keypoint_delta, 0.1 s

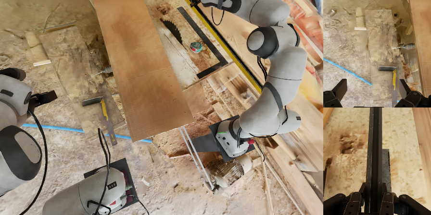R 332 816 972, -23 90 37, 86 1 50, 30. L -341 563 180, -17 85 50, 93 -3 36, 88. Camera 969, 13 95 28, 99 -14 0

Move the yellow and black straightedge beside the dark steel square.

R532512510522501511470501481
